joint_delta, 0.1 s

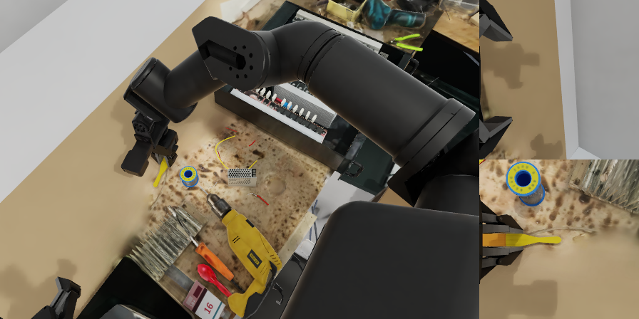R joints 88 -166 -33 -57 -52 3 42, 530 -174 17, -2 10 -99, 97 26 0, 22. L joints -1 13 5 -141 28 82 10, 464 220 199, 81 -13 -57, -14 -99 2, 107. Camera 152 30 819, 23 -36 -91, -84 -55 0

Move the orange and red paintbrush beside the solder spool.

R500500500500500500500523
